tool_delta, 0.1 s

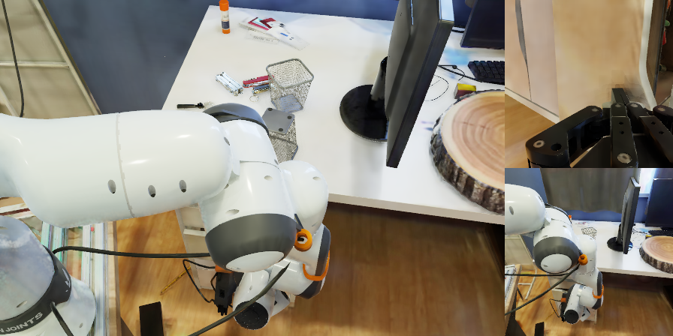R 29 1036 552, 10 66 75, 8 -75 65, 0. Camera 745, 0 77 64, 100 0 0

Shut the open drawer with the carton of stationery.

R495511522502498502501
